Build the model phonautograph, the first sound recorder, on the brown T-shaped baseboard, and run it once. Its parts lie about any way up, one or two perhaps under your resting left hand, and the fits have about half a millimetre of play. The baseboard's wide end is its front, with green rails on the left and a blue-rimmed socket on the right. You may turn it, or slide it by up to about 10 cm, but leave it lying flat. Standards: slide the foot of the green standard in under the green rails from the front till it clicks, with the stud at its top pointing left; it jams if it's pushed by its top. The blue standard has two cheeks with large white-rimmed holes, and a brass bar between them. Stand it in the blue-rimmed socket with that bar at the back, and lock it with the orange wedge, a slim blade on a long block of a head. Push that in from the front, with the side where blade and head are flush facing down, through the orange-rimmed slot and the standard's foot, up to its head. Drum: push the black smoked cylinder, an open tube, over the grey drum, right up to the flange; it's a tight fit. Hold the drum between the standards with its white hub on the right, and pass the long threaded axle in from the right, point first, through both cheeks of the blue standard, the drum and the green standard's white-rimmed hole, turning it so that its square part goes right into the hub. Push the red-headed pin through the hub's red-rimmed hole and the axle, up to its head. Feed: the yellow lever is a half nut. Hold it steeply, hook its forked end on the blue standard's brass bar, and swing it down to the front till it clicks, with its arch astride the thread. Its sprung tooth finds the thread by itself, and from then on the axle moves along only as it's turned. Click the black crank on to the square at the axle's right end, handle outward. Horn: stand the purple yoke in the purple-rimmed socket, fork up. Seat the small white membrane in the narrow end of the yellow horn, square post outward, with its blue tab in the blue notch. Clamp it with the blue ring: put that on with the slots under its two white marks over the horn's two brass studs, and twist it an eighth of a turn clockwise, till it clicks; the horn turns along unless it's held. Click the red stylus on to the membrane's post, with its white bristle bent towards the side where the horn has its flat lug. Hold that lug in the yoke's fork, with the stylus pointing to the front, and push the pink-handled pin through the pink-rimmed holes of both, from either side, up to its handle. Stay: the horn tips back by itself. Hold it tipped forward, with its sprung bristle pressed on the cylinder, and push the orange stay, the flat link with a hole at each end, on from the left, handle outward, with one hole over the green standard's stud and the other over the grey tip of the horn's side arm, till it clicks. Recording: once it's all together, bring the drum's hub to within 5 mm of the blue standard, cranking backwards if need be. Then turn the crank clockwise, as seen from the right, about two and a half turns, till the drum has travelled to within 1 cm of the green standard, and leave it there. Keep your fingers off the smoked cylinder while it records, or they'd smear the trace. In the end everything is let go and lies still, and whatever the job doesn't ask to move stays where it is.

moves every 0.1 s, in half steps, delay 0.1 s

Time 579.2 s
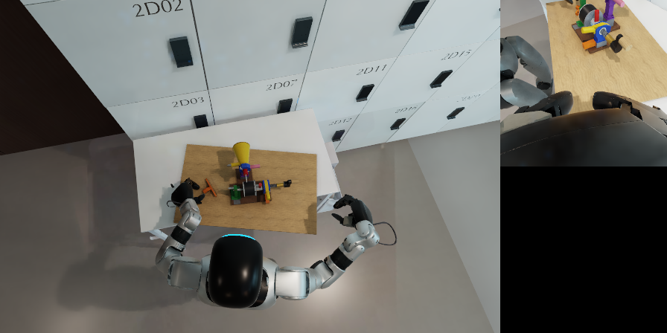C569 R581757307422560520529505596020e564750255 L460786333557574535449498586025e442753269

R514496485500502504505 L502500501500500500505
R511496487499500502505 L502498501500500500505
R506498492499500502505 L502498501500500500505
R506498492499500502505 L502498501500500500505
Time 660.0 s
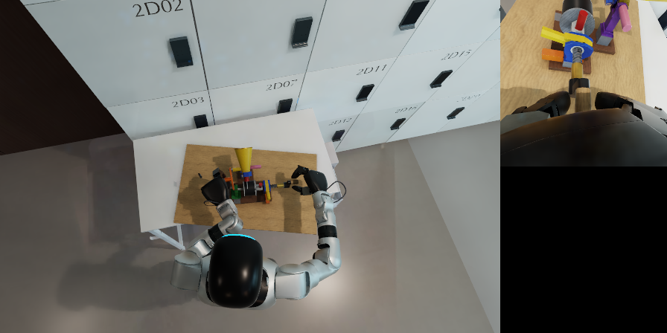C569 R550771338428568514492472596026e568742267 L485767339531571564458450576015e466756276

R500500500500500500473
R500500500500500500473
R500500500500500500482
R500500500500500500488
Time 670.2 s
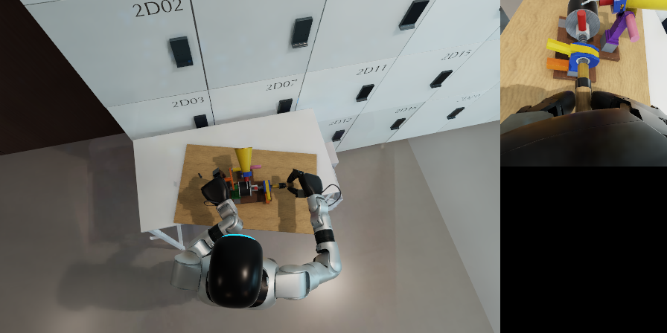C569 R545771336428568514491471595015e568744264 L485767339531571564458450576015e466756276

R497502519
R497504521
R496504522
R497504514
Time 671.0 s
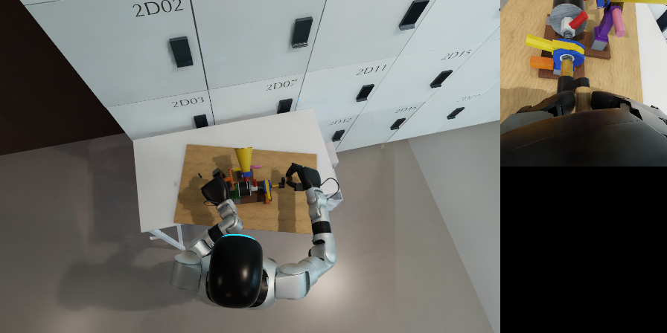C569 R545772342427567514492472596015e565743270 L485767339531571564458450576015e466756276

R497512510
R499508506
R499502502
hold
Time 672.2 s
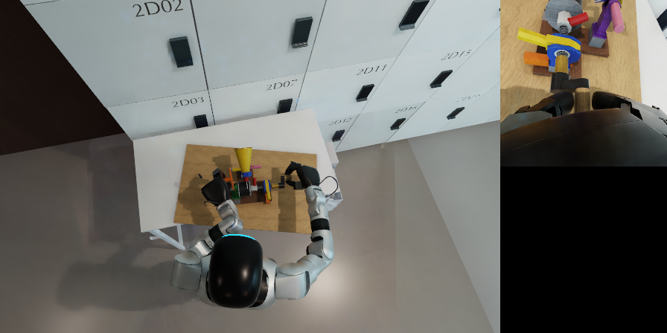C569 R544774344428568514491471595020e564743272 L485767338531571563457451576019e466757276

R500500500500500500508 L493494505504498502507
R500502500500500500507 L494492504504498502506
R500500500500500500506 L494492504504498502506
R500500500500500500506 L494494504504498502506
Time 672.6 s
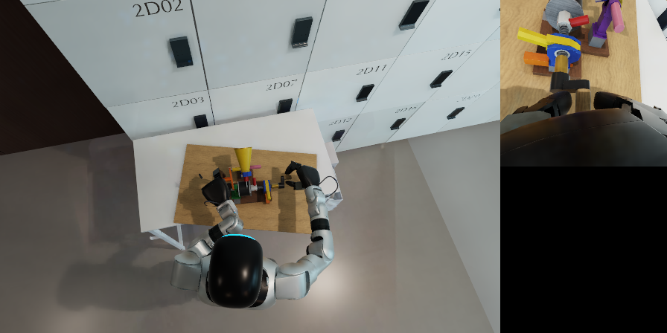C569 R544774344428568514491472595023e564743272 L486767338531571563457451576022e466757276

R498500499500500500505 L496494503504498502505
R500500500500500500505 L498494504504498500505
R500500500500500500505 L499496502503498499505
R500502500499500502505 L499498502500500500505
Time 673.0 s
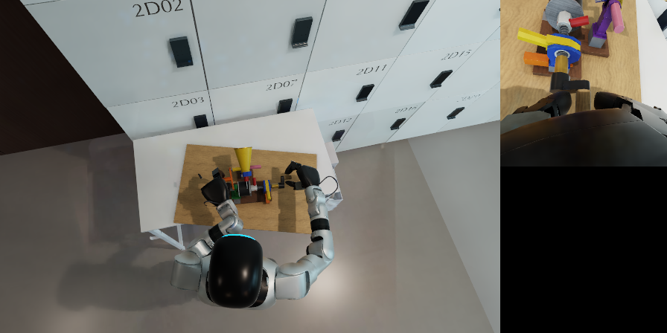C569 R544774344428568514491471595023e564743272 L485767339530570564457450575023e466757276

R500502500499500502505 L498502499500500500505
R500500500500500500505 L500502500500500500505
R497498501500500500505 L503502499500500500505
R497498501500500500505 L500500500500500500505
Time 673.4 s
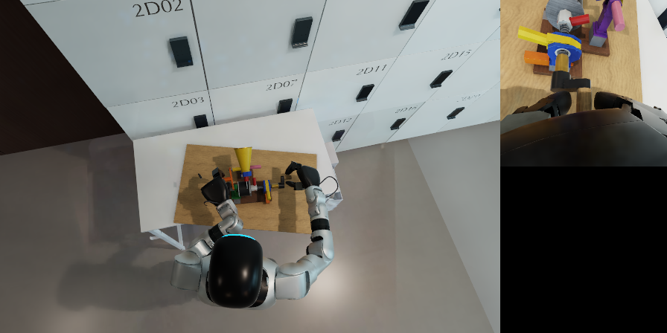C569 R544774344428568513491472596023e564743273 L485767339530570564457450575023e466757276

R500500500500500500505 L498500499500500500505
R500500500500500500505 L500500500500500500505
R500498500500500500505 L500500500500500500505
R500500500500500500505 L500500500500500500505
R514486498500500500505 L495490491500500500505
R529474494500500500505 L493482483500500500505
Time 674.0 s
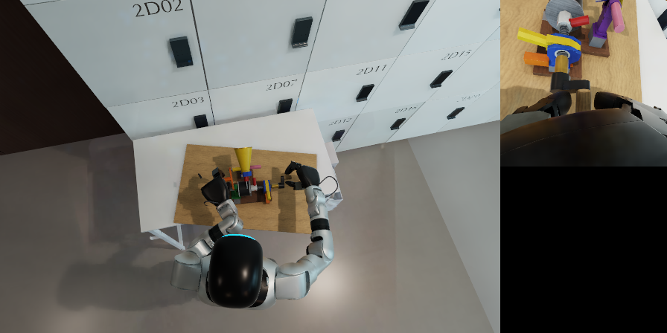C569 R544774344428568513491472596024e564743272 L485766339530570565457450575023e466757276

R537466487499502502505 L494476477500500500505
R538468481497506505505 L489472477502500501505
R542474465492510507505 L482464487502504492505
R547474454488514510505 L478456496502512483505
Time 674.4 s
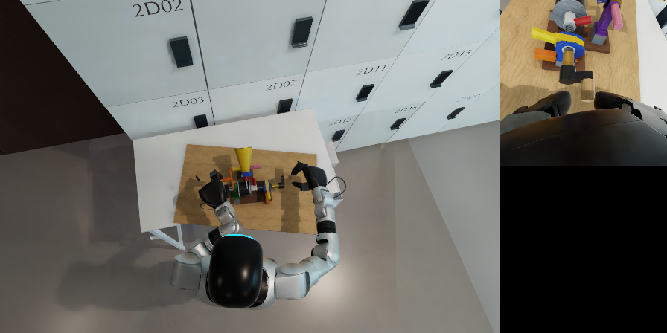C569 R551770341428568513492474596024e568741269 L483763335531570564457451576023e465757275

R551472445488516512505 L459470498494512479505
R553468446488518512505 L442488496487510480505
R551468449490518511505 L437500496484508483505e455502474
R548470452490518511505 L438514490477508484505e463506462
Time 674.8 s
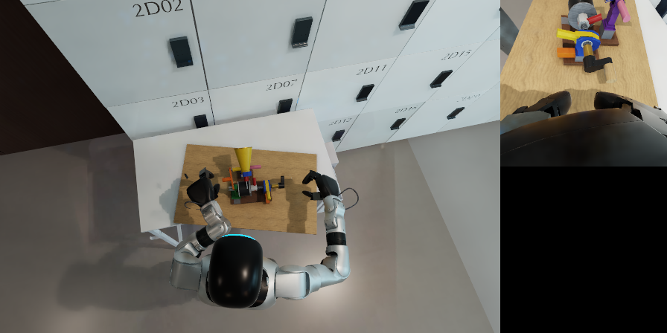C569 R560767331426566513502483598024e573739260 L475759334541570559457458580023e456756274

R551470451490518511505 L429516485478506487505
R553470450490518511505 L418516485478504491505
R538474467494512508505 L450512489485504490505
R538474467494512508505 L452514483485506490505
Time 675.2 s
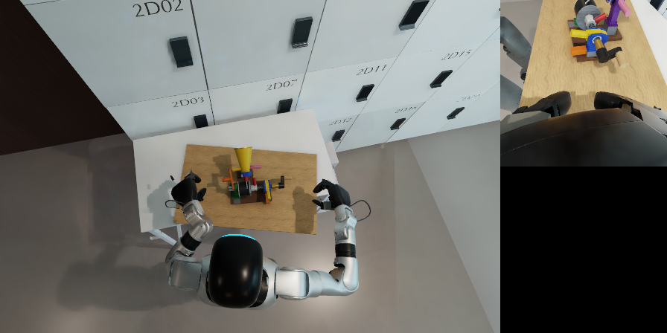C569 R568764322424563515512491599024e576735251 L463763332548574547457473586023e448756267

R543476461492514507505 L444518473481506489505
R554476449489518508505 L431522464479508488505
R538476467495512506505 L451508476487506489505
R533476474496512505505 L453502473487508489505
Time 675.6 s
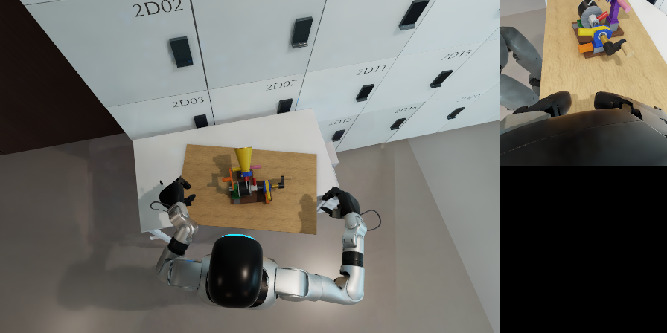C569 R574761314422561517520498598024e578731245 L453767327553576537458486590023e442755261

R534480472496512505505 L447502463487508489505
R543480463493514505505 L432504451484510488505
R532482476496510505505 L456498467490508488505
R529482481496508503505 L457486465495510488505
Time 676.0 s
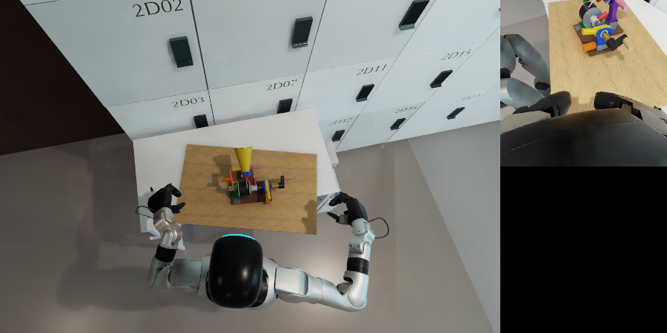C569 R579759309421559519525503597024e578729241 L445768320560576527462497593023e437752253

R528486478496508503505 L452484452494512486505
R531488473494510504505 L440482440494514486505
R525488481496508503505 L459480462499510488505
R515490492498506499505 L464468460504512487505
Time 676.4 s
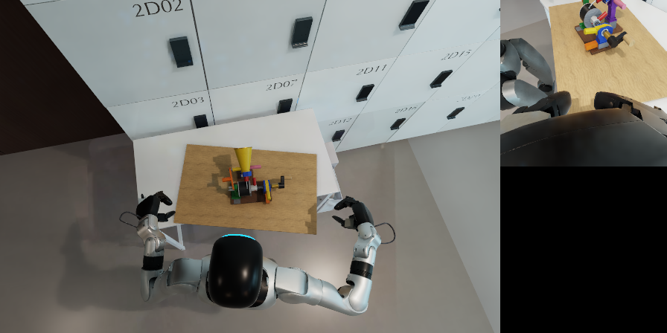C569 R582757306421557520528506596024e578727239 L437767311567572519469504595023e434748245

R511494496498504499505 L466462452505514485505
R509496495498502499505 L463460448505514485505
R511496496500502500505 L470460456512512486505
R510496498500504500505 L477464460513510486505
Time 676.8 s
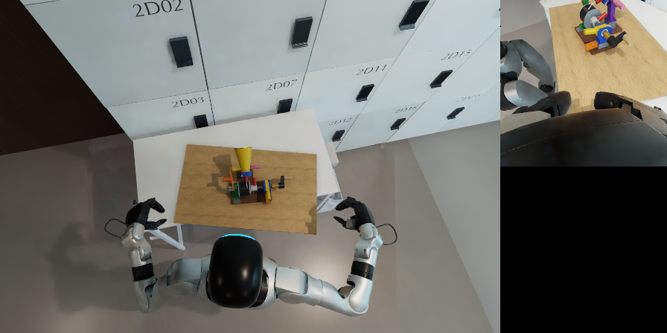C569 R583757305421557520529507596024e578727239 L432763304574566514477505597023e434745239

R507498499501502498505 L482468464513510486505
R504500497500502500505 L484472470512508490505
R503500499500500500505 L491486478508504493505
R502500501500500500505 L497498483507502495505
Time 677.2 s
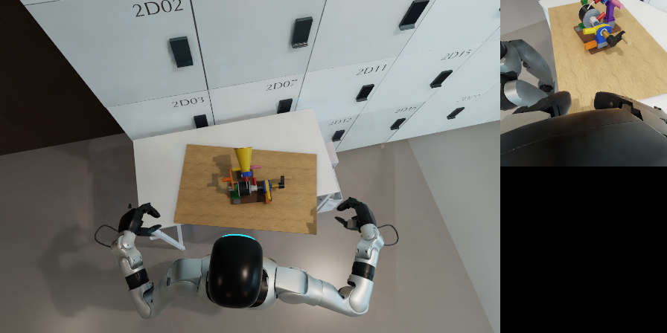C569 R584756305421557521530506595024e578726239 L430759299579560514483500599023e435745235

R500500500500500500505 L503506488504500495505
R498500499500500500505 L503508490504500495505
R498500499500500500505 L503508490504500497505
R499500502500500500505 L503510490504500497505
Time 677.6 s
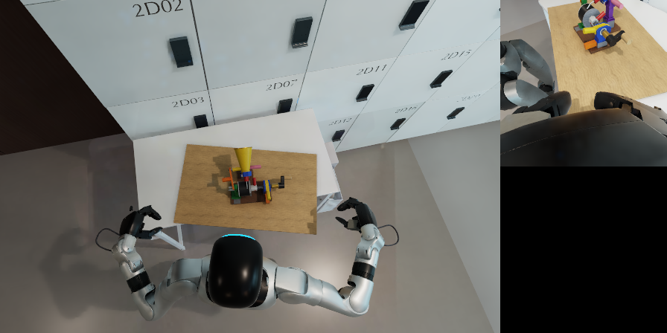C569 R584756305421557521530506595024e578726239 L431761297581557515484498599023e436746234

R500500500500500500505 L500506491501500498505
R500500500500500500505 L496502494500500500505
R500500500500500500505 L494498495500500500505
R500500500500500500505 L494496495500498500505
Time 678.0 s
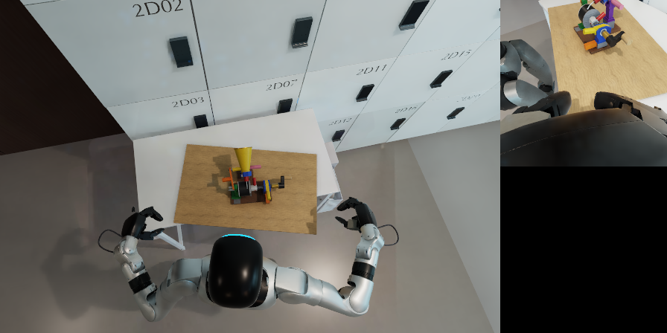C569 R584756305421557521530506595024e578726239 L432762297581556515484497599023e438746233

R500500500500500500505 L494496495500498500505
R500500500500500500505 L494494495500498500505
R500500500500500500505 L495494497500498500505
R500500500500500500505 L496494498501500498505
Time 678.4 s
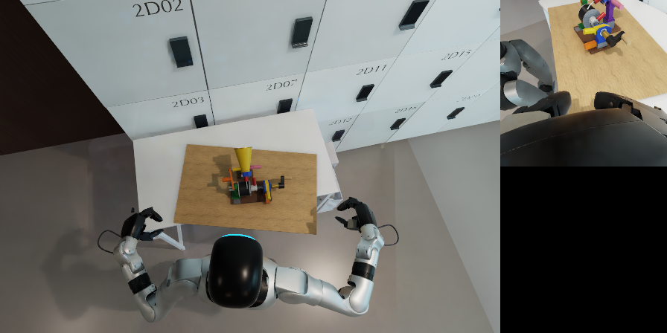C569 R584756305421557521530506595024e578726239 L431762296581557514484498599023e437746233

R500500500500500500505 L498496499500500500505
R500500500500500500505 L498498499500500500505
R500500500500500500505 L500500500500500500505
R500500500500500500505 L500500500500500500505
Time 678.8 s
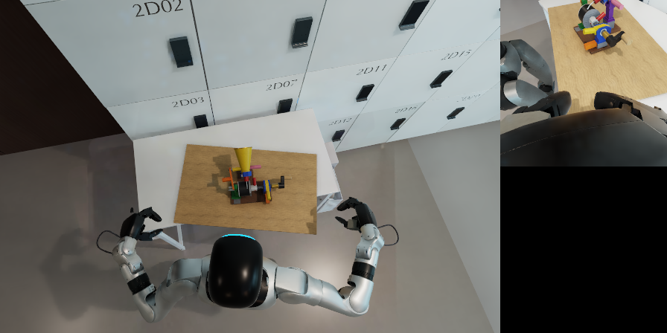C569 R584756305421557521530506595024e579726239 L431762296581557515484497599023e437746233

R500500500500500500505 L500500500500500500505
R482508523502494496505 L519502516495498493505
R463514544504488493505 L535504533487496485505
R452524552502484492505 L547506541485494481505
R451532550500484491506 L549510542480492481505
R450534551500484491506 L550512542478492481505
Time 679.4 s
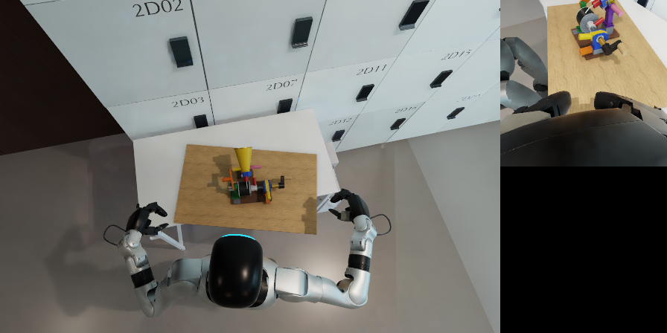C569 R578757313421559518523501597024e579728245 L437761301585550514481504598023e436747237

R452536548498484490506 L550512542478492481505
R452538548499484488506 L553514542477492478506
R452534552499484488506 L555512542477492478506
R453532551501484489506 L555512542478494481506
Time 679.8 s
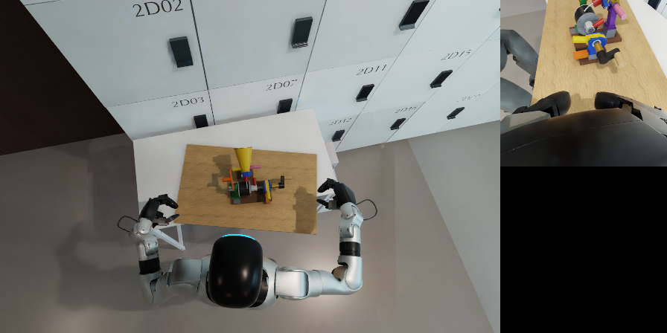C569 R568760323422562512513498599025e577732254 L445762309591540513478518596023e436750245

R453534551499484488506 L555514542478494481506
R449534553502482487505 L558514546477492480506
R452530552502482487505 L552516543477492480506
R456528545501484489505 L556518545475492479506
